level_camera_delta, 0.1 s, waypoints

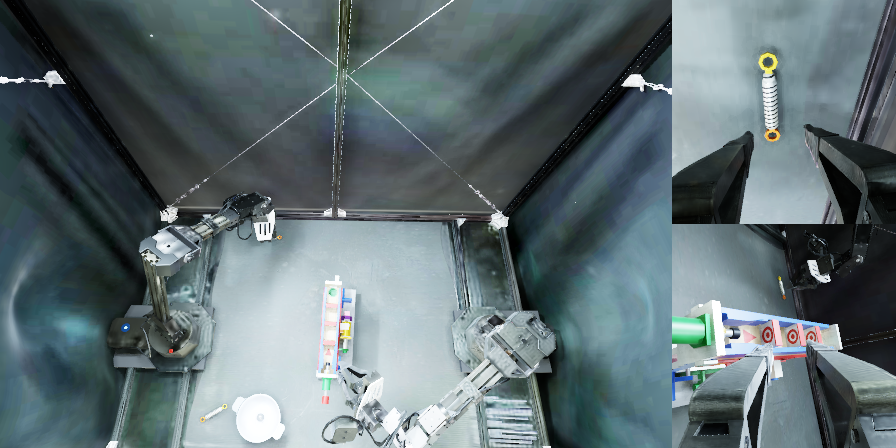R 37 969 103, -62 36 70, 15 -82 56, 22. L -189 1201 567, 1 100 2, -9 -2 100, 35. Camera 1244, 2 89 45, 100 -2 0

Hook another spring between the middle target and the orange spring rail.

R500500500499500500499 L498520496499501501501
